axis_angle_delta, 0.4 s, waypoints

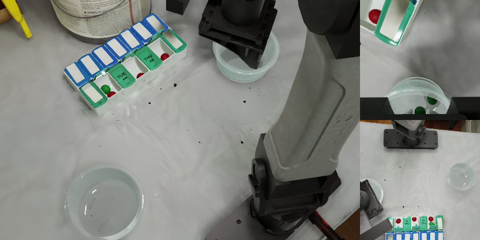R 193 -158 22, 2 2 -100, 49 -87 -1, 27. Camera -21 186 558, 34 -29 -89, -64 -76 0

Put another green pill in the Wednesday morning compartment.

position: -0.1 0.0 -0.1; rotation: 0.04 0.47 0.88 0.6; gripper: 0.7
